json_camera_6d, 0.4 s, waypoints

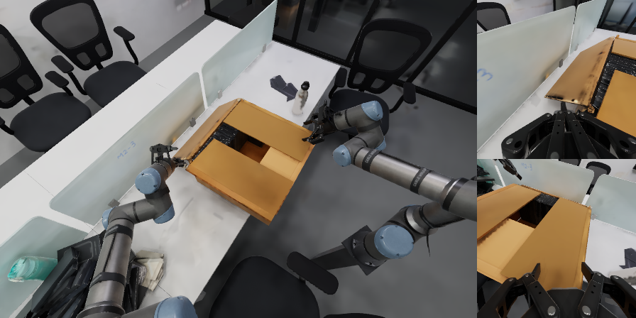R 310 -129 1050, -63 17 75, 19 -91 36, 87. L -294 4 1004, -1 -23 97, 100 -3 0, 0. Camera 1107, 0 -50 -87
{"right": {"position": [0.310, -0.129, 1.050], "rotation": [-0.750, -0.368, -0.550, 0.186, -0.915, 0.358], "gripper": 0.087}, "left": {"position": [-0.294, 0.004, 1.004], "rotation": [-0.032, -0.974, -0.226, 0.999, -0.033, -0.001], "gripper": 0.000}}

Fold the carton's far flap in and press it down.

{"right": {"position": [0.309, -0.129, 1.049], "rotation": [-0.749, -0.368, -0.550, 0.187, -0.915, 0.358], "gripper": 0.088}, "left": {"position": [-0.301, 0.027, 1.079], "rotation": [0.260, -0.871, -0.417, 0.901, 0.374, -0.220], "gripper": 0.000}}
